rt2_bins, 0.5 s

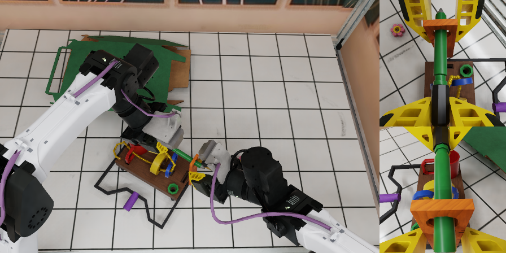R 238 -62 151, 46 75 -48, 84 -54 -3, 29. L 286 11 184, -29 -53 -80, -84 53 -4, 14. Camera 1 -4 859, 44 -5 -90, -3 -100 5

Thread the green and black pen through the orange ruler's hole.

0 129 131 118 130 127 130 207 128 128 118 127 128 127 255
